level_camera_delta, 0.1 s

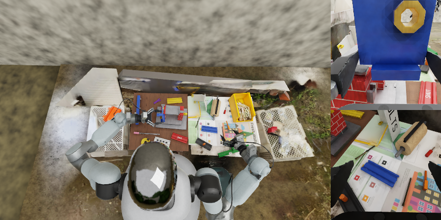R 409 1121 229, -32 57 76, 93 2 37, 92. L -24 1134 343, 100 0 6, 6 1 -100, 82. Camera 1337, 0 94 33, 100 0 0

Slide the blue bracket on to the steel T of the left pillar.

L500500504500500500487
